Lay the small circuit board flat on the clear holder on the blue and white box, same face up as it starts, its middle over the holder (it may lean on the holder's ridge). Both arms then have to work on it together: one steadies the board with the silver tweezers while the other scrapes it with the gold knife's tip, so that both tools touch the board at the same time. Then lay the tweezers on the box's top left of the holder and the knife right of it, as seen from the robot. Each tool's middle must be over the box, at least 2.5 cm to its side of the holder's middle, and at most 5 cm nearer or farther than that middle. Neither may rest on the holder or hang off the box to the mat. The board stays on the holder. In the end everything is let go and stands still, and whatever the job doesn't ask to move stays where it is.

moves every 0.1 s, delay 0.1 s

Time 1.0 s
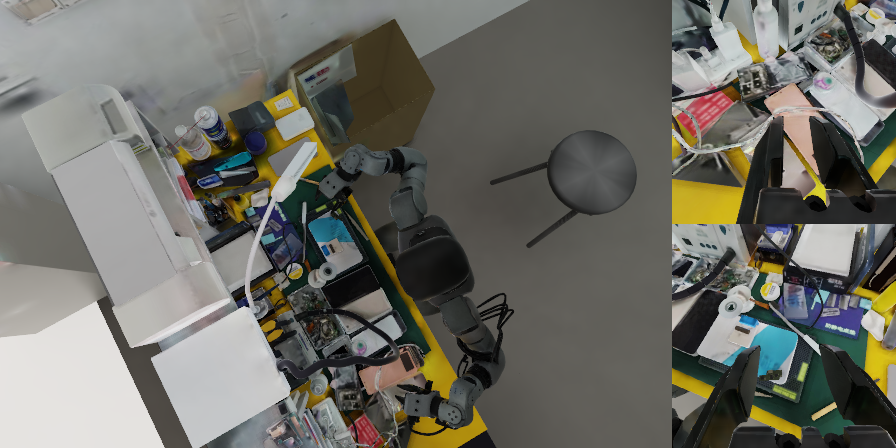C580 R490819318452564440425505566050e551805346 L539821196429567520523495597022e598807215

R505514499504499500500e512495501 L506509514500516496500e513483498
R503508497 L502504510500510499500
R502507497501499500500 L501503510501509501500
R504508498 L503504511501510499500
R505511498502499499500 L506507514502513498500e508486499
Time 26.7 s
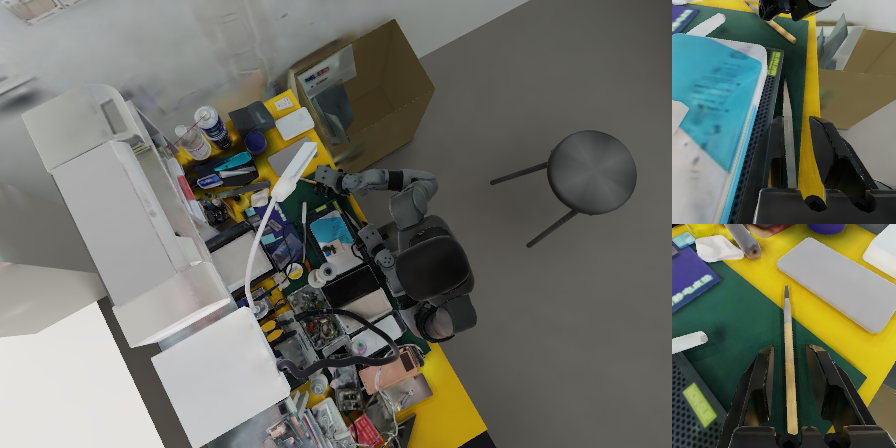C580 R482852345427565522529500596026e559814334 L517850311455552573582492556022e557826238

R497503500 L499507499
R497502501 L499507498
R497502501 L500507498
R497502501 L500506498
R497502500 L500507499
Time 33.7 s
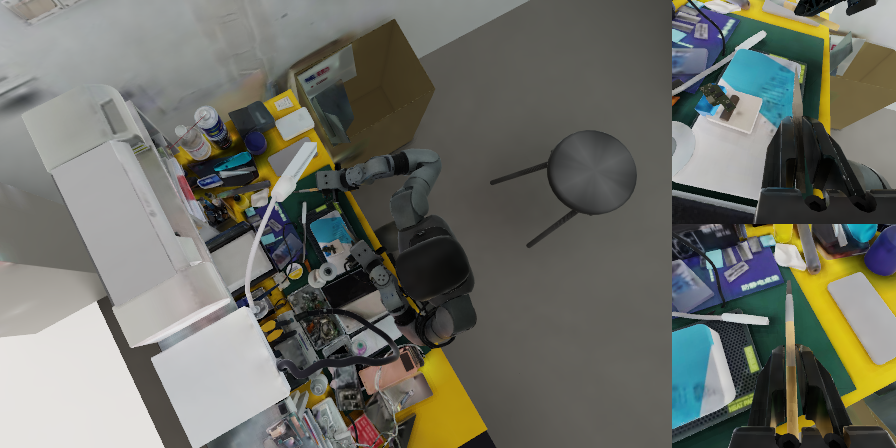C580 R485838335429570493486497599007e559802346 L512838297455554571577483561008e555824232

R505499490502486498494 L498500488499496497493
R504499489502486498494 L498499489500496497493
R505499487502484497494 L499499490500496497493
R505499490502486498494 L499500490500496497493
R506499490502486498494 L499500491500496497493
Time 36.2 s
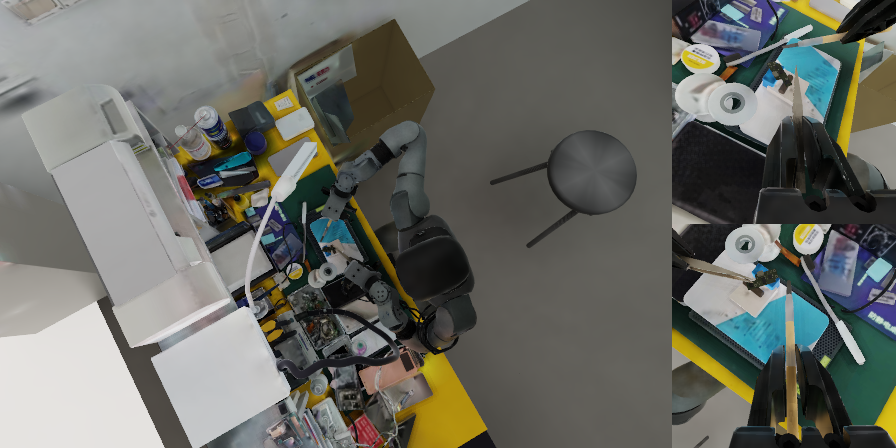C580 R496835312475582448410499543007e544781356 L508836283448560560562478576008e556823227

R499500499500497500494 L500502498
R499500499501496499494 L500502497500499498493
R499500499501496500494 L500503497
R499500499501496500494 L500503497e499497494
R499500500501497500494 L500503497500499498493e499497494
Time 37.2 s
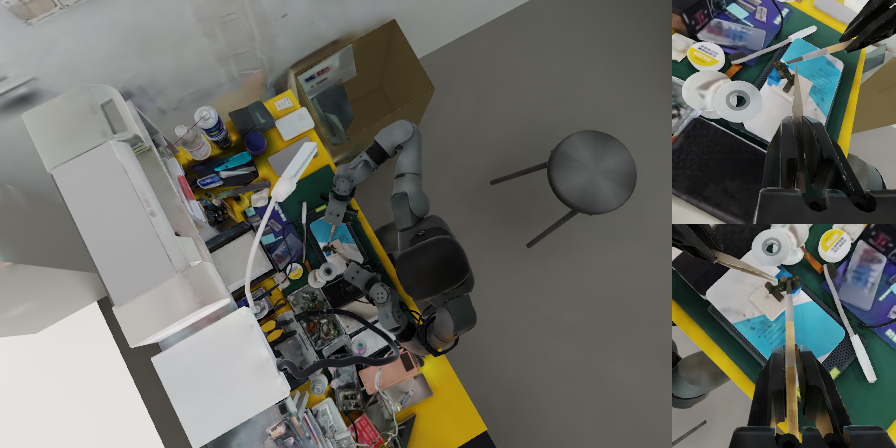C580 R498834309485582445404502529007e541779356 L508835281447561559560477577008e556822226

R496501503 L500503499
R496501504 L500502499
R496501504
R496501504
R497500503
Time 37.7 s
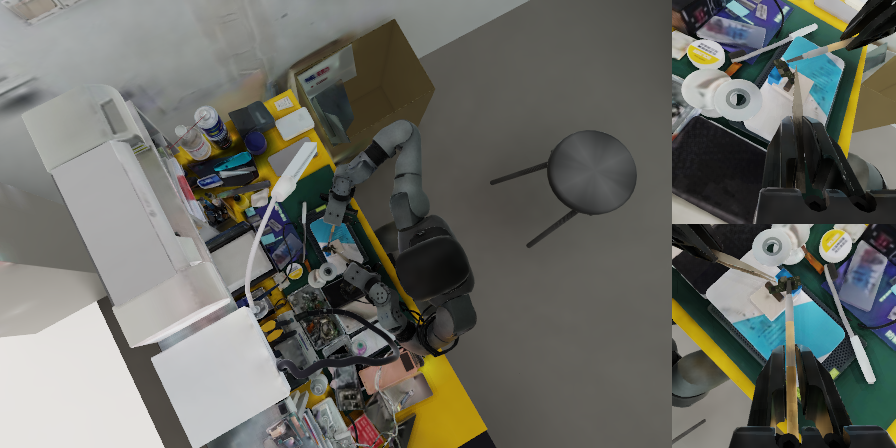C580 R498834309486583446404502529007e540779356 L508836281448561559560477577008e556822226

R498500501
hold
hold
hold
hold
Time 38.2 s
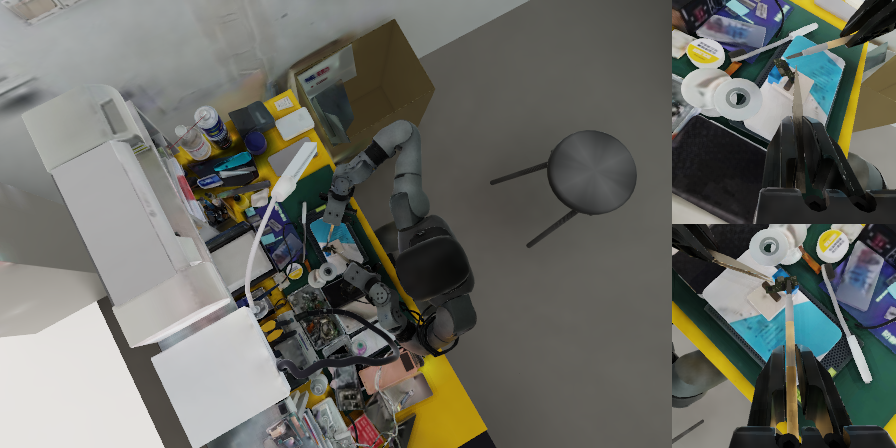C580 R497834309485583446404502529007e540779356 L508836281448562559559476577008e556822226

R501501500 L497504500
R502502499 L495507500
R502503499 L495510499
R502504498 L497510499
R501505498 L498508500
R501505498 L499506501
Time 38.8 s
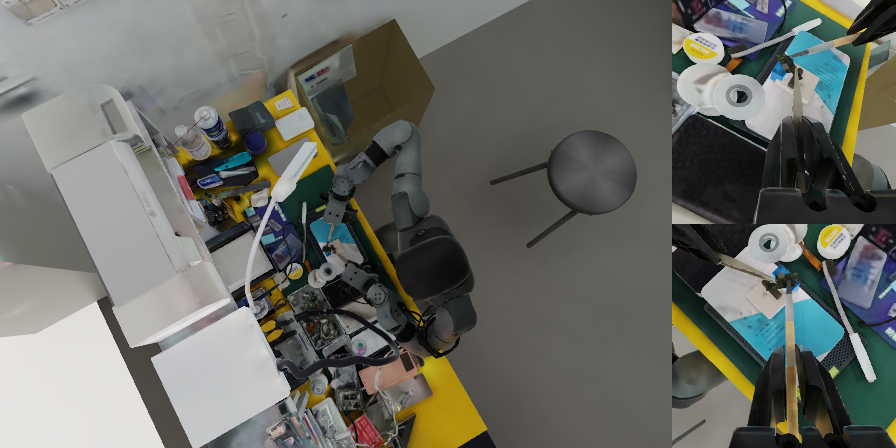C580 R498835309485583446405502530007e540780356 L507839281449562560560476577008e557822225

R500505499 L499504501
R500505499 L500503500
R499504500 L500503500
R499503501 L501502500
R497503502 L501503500
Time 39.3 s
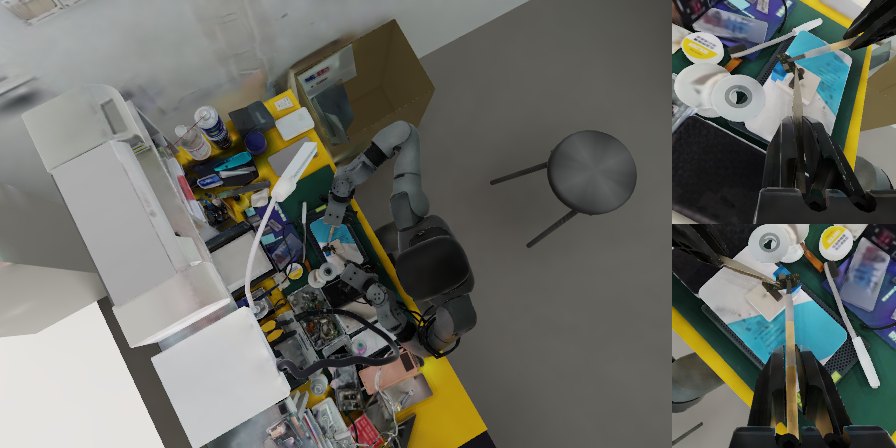C580 R497837308485582445404502529007e540781356 L507840281448561560560475576008e557822225

R496502502 L501503499
R496502503 L501502499
R497502503 L501502500
R499502502 L501502500
R502502501 L501502499
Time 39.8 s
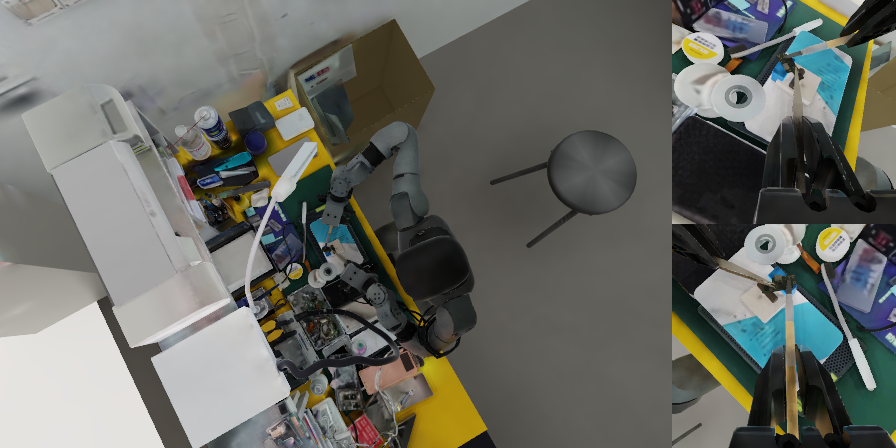C580 R496837308485582445404501529007e539781356 L507840281448561560559476577008e558822225

R505502501
R506502501
R507501501
R507501501
R504501501
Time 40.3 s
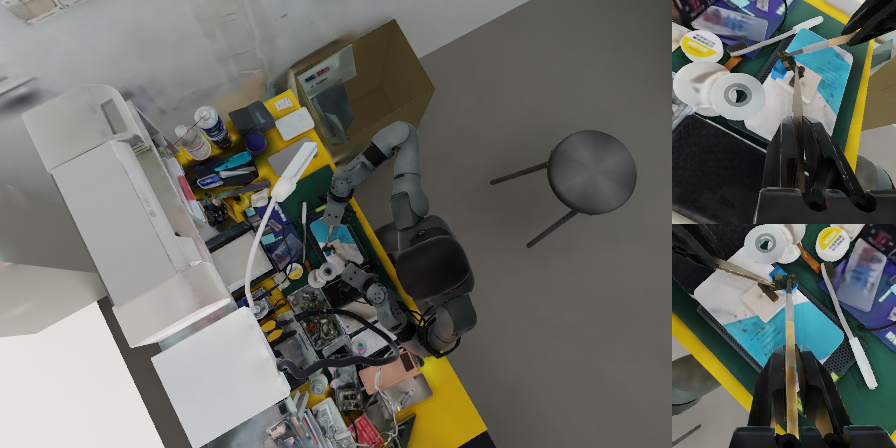C580 R497837308484582445404501530007e539781356 L507840281448561560560476577008e558822225

R500501501
R498502501
R497502502
R497502502
R498502502
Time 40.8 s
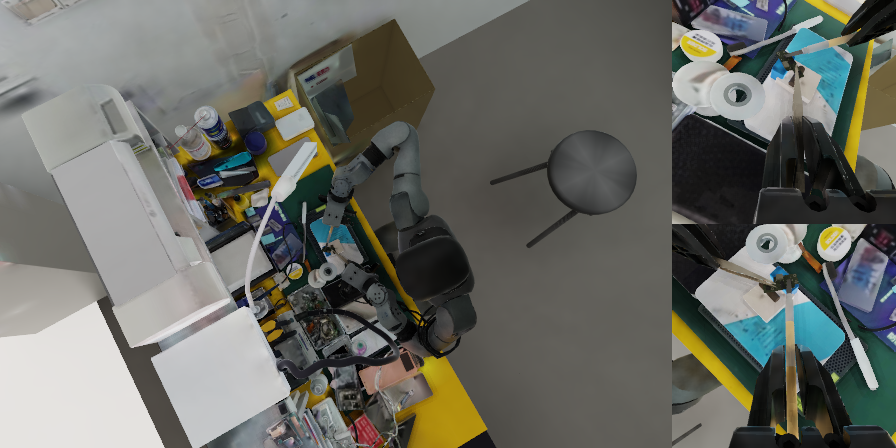C580 R496837308484582445404501529007e539781356 L507840281448561560560476577008e558822225

R499502502
R498502502
R500502502
R502502502 L500500500
R505502501
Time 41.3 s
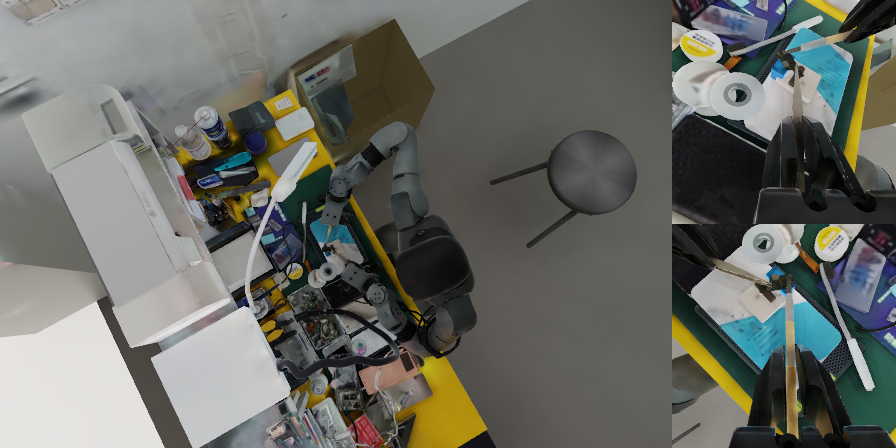C580 R495837308484582445404501529007e538781356 L507840281448561560560476577008e558822225

R505501501
R506501500
R505501501
R505501500
R505501500
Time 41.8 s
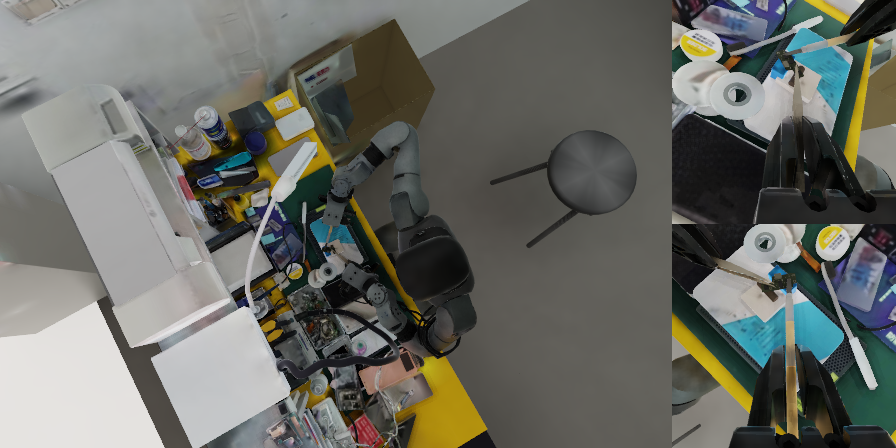C580 R496837308484582445405501530007e539781356 L507840281448561560560476577008e558822225

R505501501
R503501501e499495500
R502501501e498495500
R502501501
R502501501
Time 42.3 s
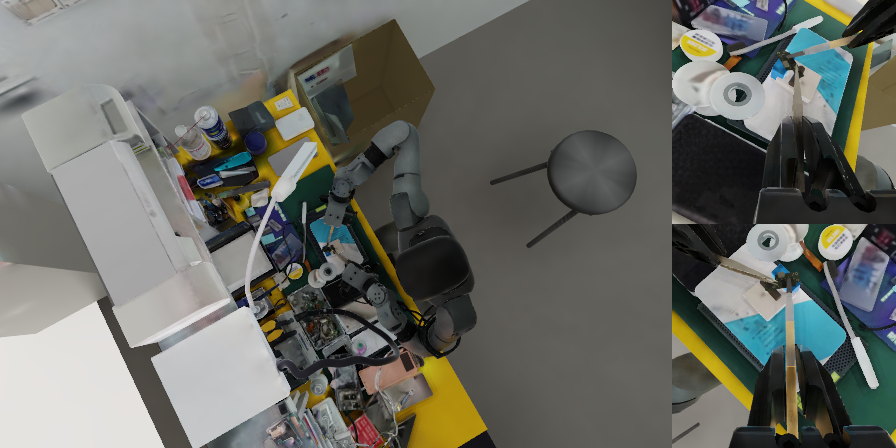C580 R497837308484582446404500529007e539780356 L507840281448561560560476577008e558822225

R502501501
hold
R501495501 L500495500
R501489501 L500489500
R500486499 L500487500
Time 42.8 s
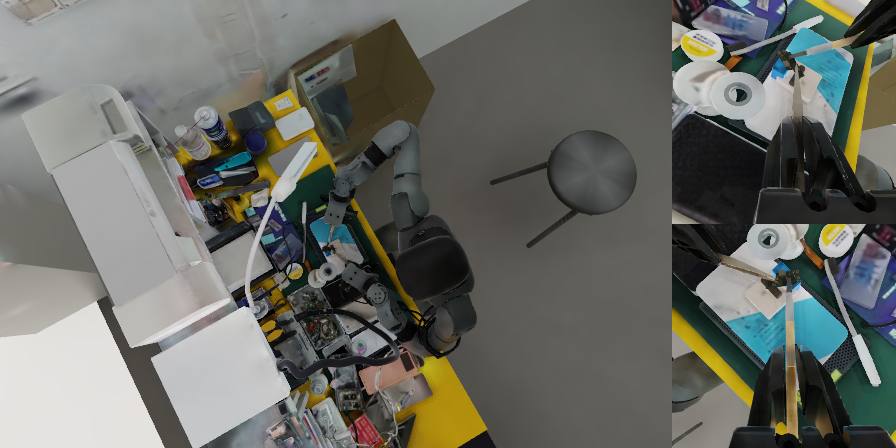C580 R498837309484583447405502530007e540779356 L507840281448562559559477577008e558822225

R498485496 L499485502
R495493496496504503494 L501491504499506504493
R493501497493509505494 L503496506496511509493
R492506497491512506494 L504500507494514512493
R492508496490512506494 L503501508493514513493
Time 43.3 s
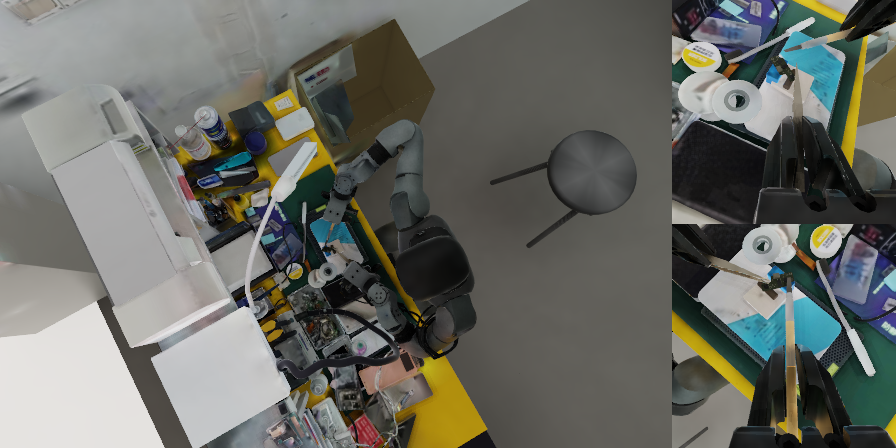C580 R497835310480581445407502537007e543780356 L508838281450562560566482573008e555821224

R491508497491512506494 L503501508494514513493
R492508498491511506494 L503501508495513513493
R494505498493508505494 L502500506496510510493
R495505497495505504494 L501499506497509509493
R496505497497503503494 L501499506497508508493
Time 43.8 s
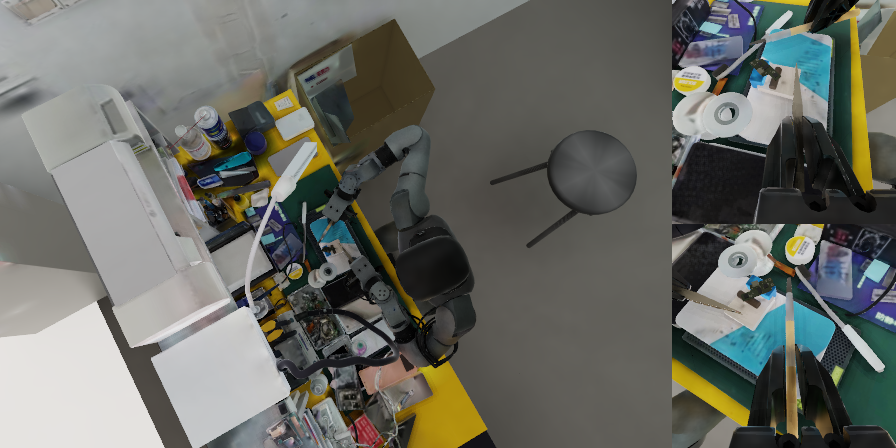C580 R495839309465573441415502553007e548786355 L510839283452560564580500560008e554818219

R496505497497503503494 L500500505497508508493
R497505497497502503494 L500500504497507508493
R497502497498501503494 L499498503499505506493
R498501497 L498500501499502504493
R498500497 L497501502500502503493
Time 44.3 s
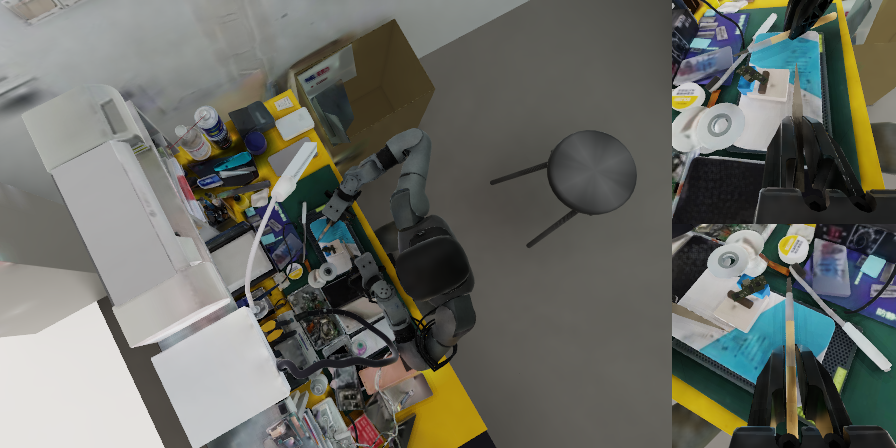C580 R494842309461571441418502556007e550789354 L511841285454559566585509552008e553816218

R498501496 L497502501
R497501496 L496503500499501502493
R498501496 L496502500
R498501497 L497503500499501502493
R498500497 L497502500500501503493
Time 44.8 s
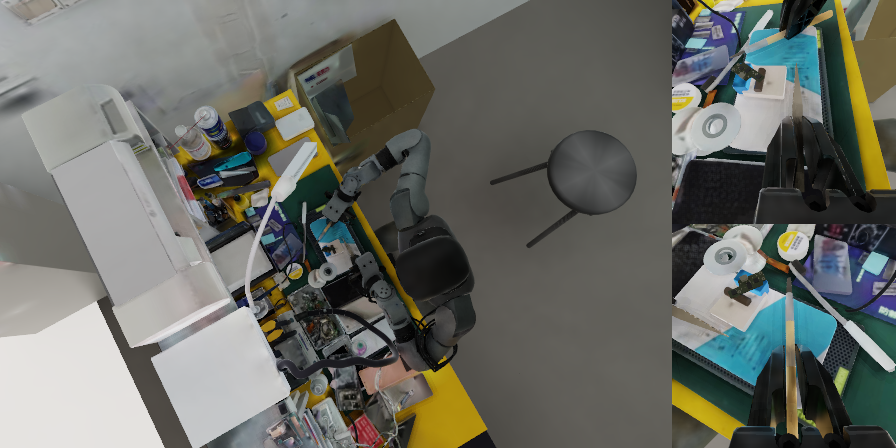C580 R494843309461571441418502557007e549790354 L512842285454559566586510550008e554816217

R498500496 L496501500
R498500496 L496502500
R498501496 L496502500
R498501497 L497503499
R498501496 L497503499
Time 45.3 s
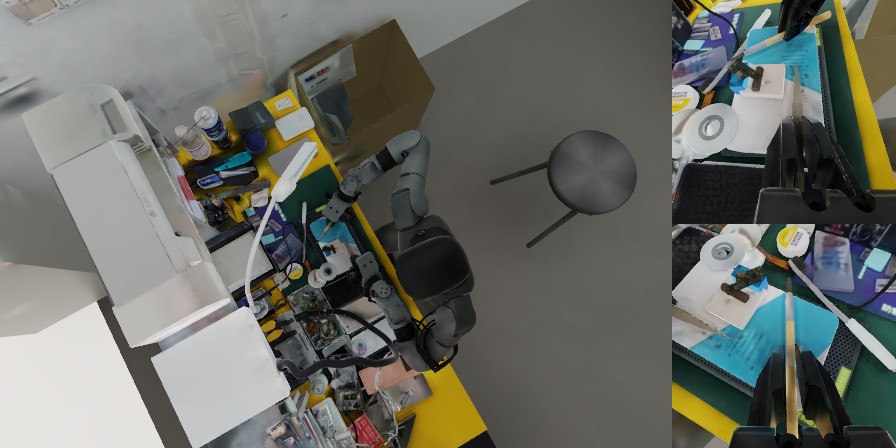C580 R494845309461570441418502557007e549791354 L511844286454558567586512549008e554816217

R499501497 L497503499
R499501497 L497501500
R500500498 L497500500
R500500498 L497499499
L497499499
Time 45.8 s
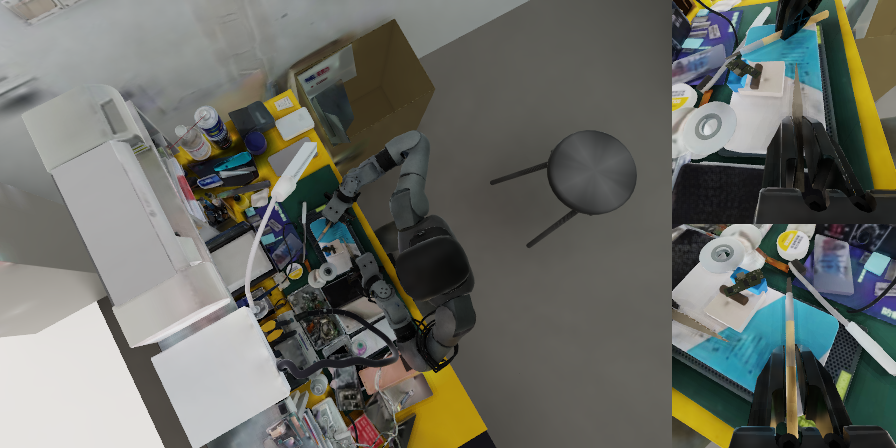C580 R493845309460569440417501556007e549791353 L511845286454558567586512549008e554816217

L497499499
L497499499
L498500499
L498500499
hold
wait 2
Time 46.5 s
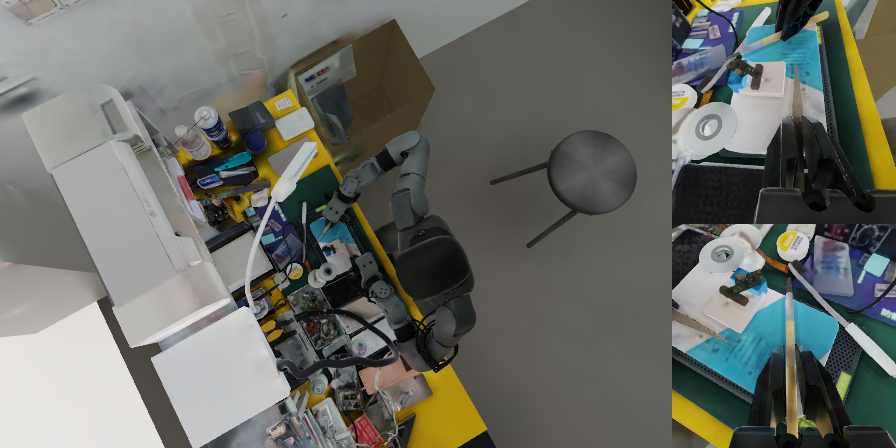C580 R493845309460569440417501556007e549792353 L511845286454558568586512549008e554816217

R500500500500500500522 L500500500499500500519
R500500500500500500522 L500500500499500500519
R500500500500500500516 L500500500499500500515
L502500501
L502501501
L502501500
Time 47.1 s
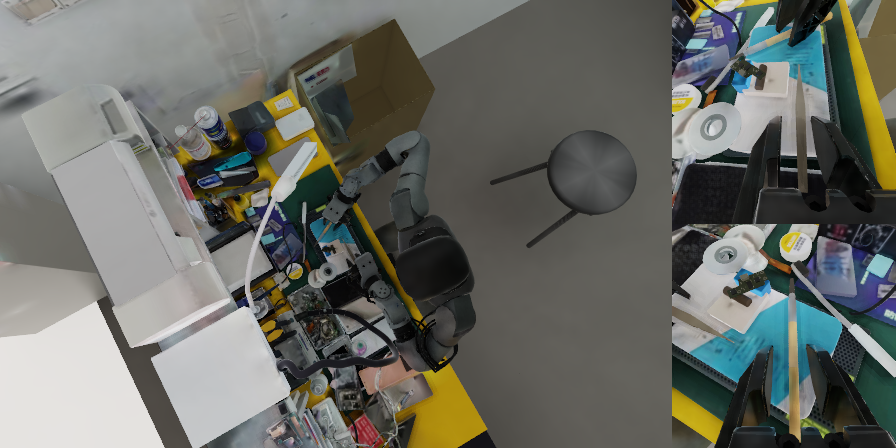C580 R494845308461569439417501555027e549792353 L510845285453558567586513549025e554816217

hold
R500494502 L503495500
R502489503 L504490499
R502486502 L503488498
R501481498 L501485498
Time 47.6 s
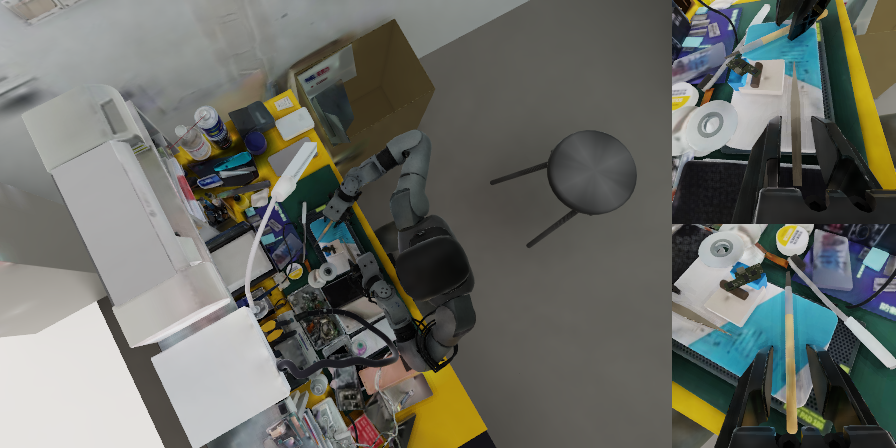C580 R494844310460571442418501557027e550790354 L512844285454559566587513548025e554816217

R501480498 L501484498
R501482498 L501486499
R500482498 L501486499
R500482498 L501485498
R501481499 L501484498
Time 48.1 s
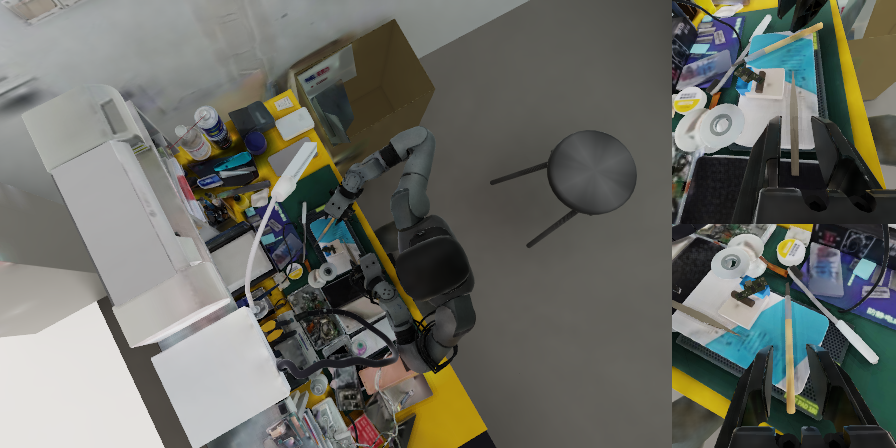C580 R495838311460571442418501557027e552786354 L513839284454559566587513548026e553815216

R501482498 L501484498
R500486497 L500489499
R499491496 L499493500
R499495497 L498496501
R500497497 L498496501
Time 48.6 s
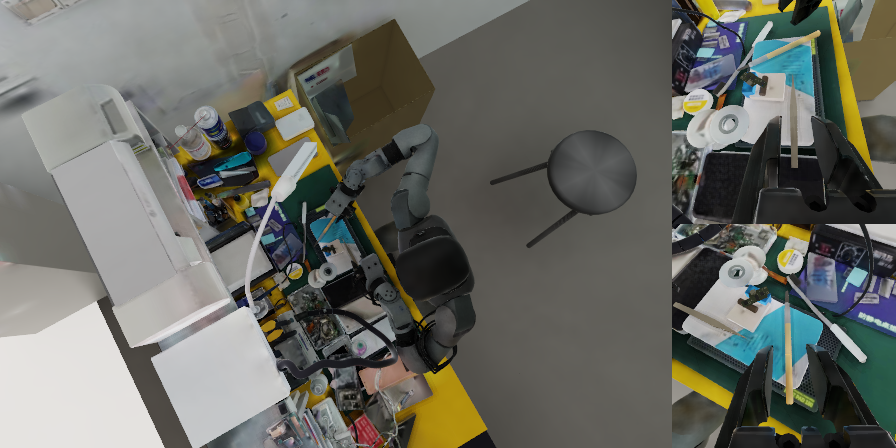C580 R495834312460570441418500557027e553783355 L514836283454559566587513548026e553814216

R500497497 L498496501
R500497497 L498496501
R500497497 L499497501
R500497498 L499498501
L499498501
hold
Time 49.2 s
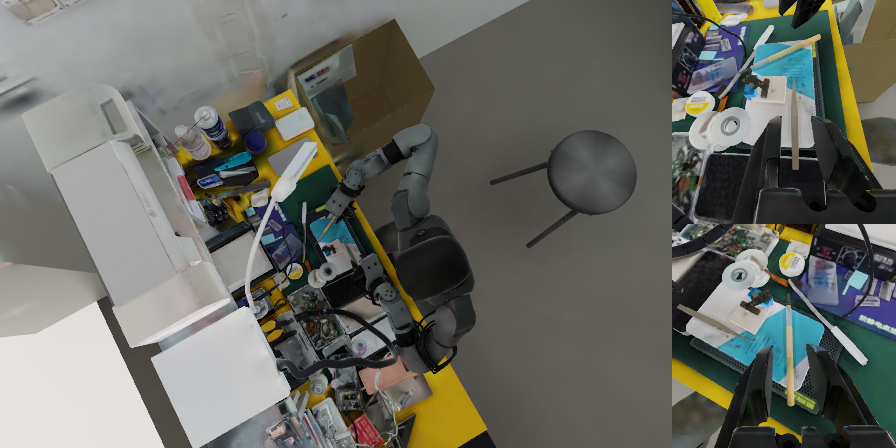C580 R495833311460569440417501556027e553783355 L513835283454558567586513549026e553815216

hold
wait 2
L505500500504497497500
L508499500508495495500
L511498501510495494500
L507497500507496496500
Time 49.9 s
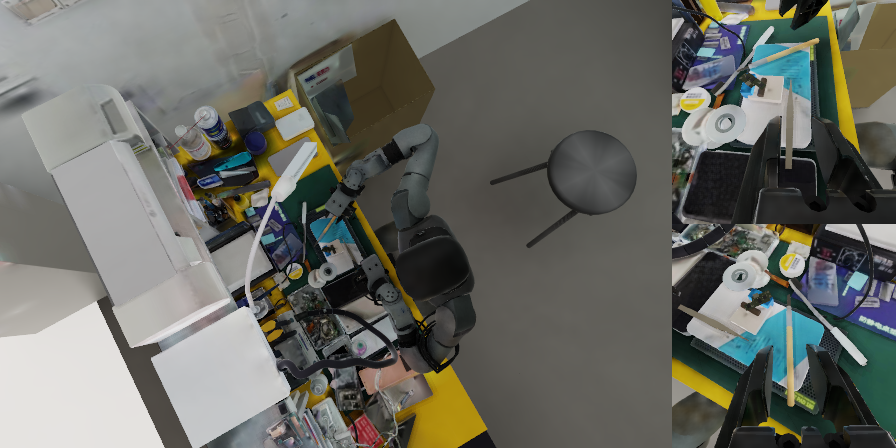C580 R495833311460569440417501556027e553783355 L515835284453556568585507553026e555816216

L507497501506497496500
L508498501506497496500
L509499501507496495500
L508499501507496496500
L506499501505498497500
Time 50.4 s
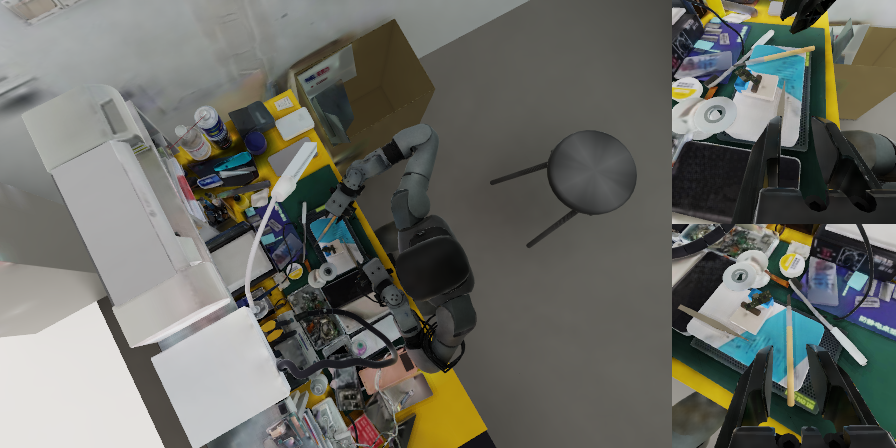C580 R495833311460569440417501556027e553783355 L518834284452553570582497558026e561817216

L504499500e502497496
L502500500e499497496
L504501502
L504502502
L504503501
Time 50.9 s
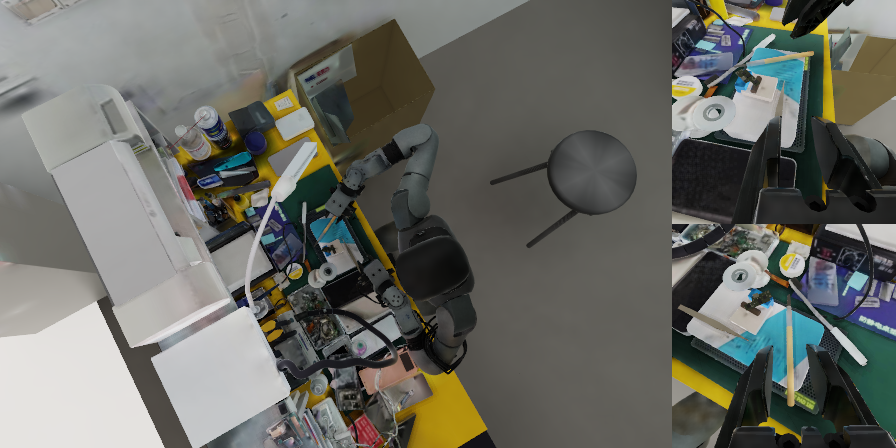C580 R495833311460569440417501556027e553783355 L518833284451550571580494559026e562817215

L503503501
L502502501
hold
hold
hold
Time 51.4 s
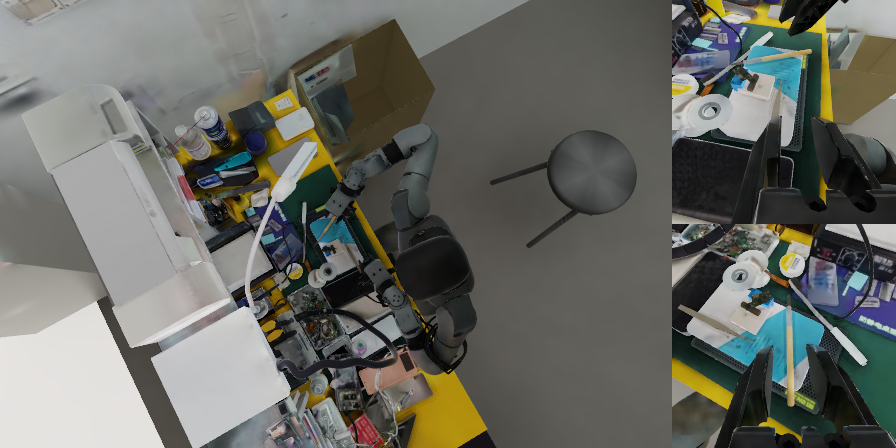C580 R495833311460569440417501556027e553783355 L519834284452551571581494559026e562817215

hold
hold
hold
hold
hold
